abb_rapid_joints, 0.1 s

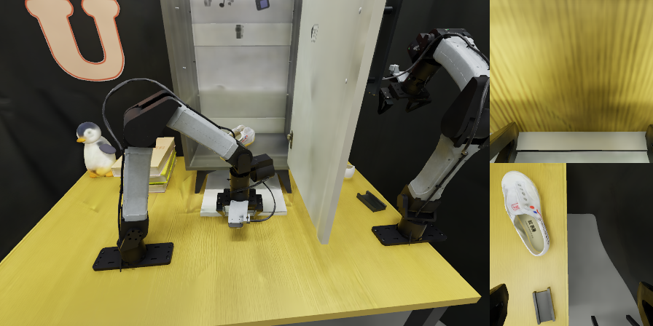R joints -13 77 98 -83 -5 -12, 274 -446 306, 48 -2 -88, 0 -100 2, 98. L joints -72 105 64 -46 -10 114, 128 102 15, 17 1 -98, 9 100 2, 96. Camera -475 141 550, 87 -8 -49, -10 -100 -1
T_ROB_R: MoveAbsJ [-13.0,76.6,98.2,-83.4,-5.1,-11.7], vmax, fine, tool0;
T_ROB_R: g_MoveTo 98.2;
T_ROB_L: MoveAbsJ [-71.7,104.8,63.7,-46.1,-9.7,113.6], vmax, fine, tool0;
T_ROB_L: g_MoveTo 96.3;

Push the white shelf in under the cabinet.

T_ROB_L: MoveAbsJ [-68.8,106.3,66.8,-44.9,-14.5,115.5], vmax, fine, tool0;
T_ROB_L: g_MoveTo 97.2;
